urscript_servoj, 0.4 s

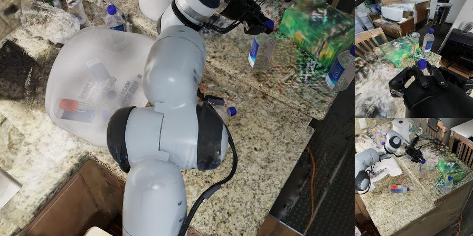R joints 26 41 -10 -64 -51 108 -82, 800 81 290, 38 -73 -57, -88 -47 0, 31. Camera -26 -60 1061, 47 25 -85, 47 -88 0
servoj([0.4615, 0.7126, -0.1793, -1.1210, -0.8909, 1.8787, -1.4376])
rq_move(164)

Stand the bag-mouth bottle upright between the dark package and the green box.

servoj([0.4604, 0.7030, -0.1774, -1.1291, -0.8882, 1.8799, -1.4408])
rq_move(254)
